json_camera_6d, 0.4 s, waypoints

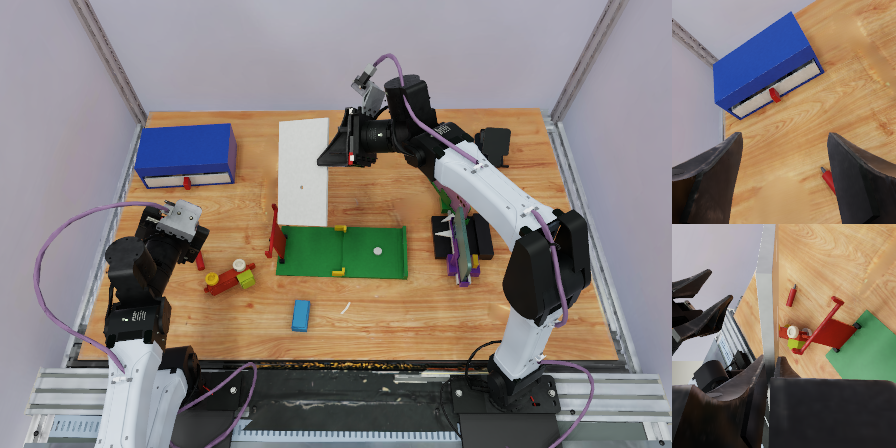R -23 -120 866, -87 -5 49, 49 -3 87, 6. L -297 -12 886, 15 -76 64, 87 40 28, 59. Camera 958, -2 -52 -85
{"right": {"position": [-0.023, -0.120, 0.866], "rotation": [0.029, -0.999, -0.046, 0.493, -0.026, 0.870], "gripper": 0.006}, "left": {"position": [-0.297, -0.012, 0.886], "rotation": [0.471, -0.512, -0.719, 0.870, 0.403, 0.283], "gripper": 0.059}}

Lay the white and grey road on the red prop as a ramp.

{"right": {"position": [-0.017, -0.116, 0.864], "rotation": [-0.004, -0.885, -0.466, 0.642, -0.359, 0.677], "gripper": 0.000}, "left": {"position": [-0.320, -0.004, 0.888], "rotation": [0.228, -0.778, -0.585, 0.972, 0.154, 0.174], "gripper": 0.060}}
